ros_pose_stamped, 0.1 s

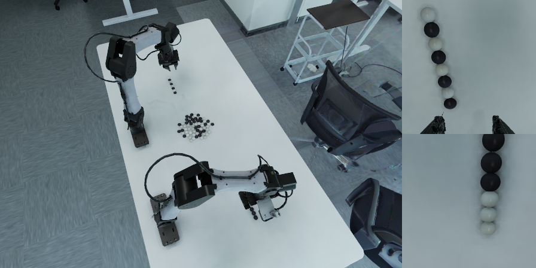R 373 -303 83, 8 -1 -100, -100 2 -8, 93. L 272 455 134, 16 9 -98, 97 -20 14, 32. Camera 88 -423 994, 18 46 -87, 93 -37 0
right_pose: {position: {x: 0.3733, y: -0.3026, z: 0.0831}, orientation: {x: -0.701, y: 0.712, z: -0.030, w: 0.023}}
right_gripper: {position: 0.0933}
left_pose: {position: {x: 0.2716, y: 0.4550, z: 0.1338}, orientation: {x: 0.768, y: 0.634, z: 0.091, w: 0.016}}
left_gripper: {position: 0.0316}

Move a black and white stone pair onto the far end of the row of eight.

right_pose: {position: {x: 0.3585, y: -0.3183, z: 0.1188}, orientation: {x: -0.707, y: 0.707, z: -0.003, w: 0.002}}
right_gripper: {position: 0.0940}
left_pose: {position: {x: 0.2752, y: 0.4970, z: 0.0964}, orientation: {x: 0.627, y: 0.775, z: 0.075, w: 0.012}}
left_gripper: {position: 0.0314}
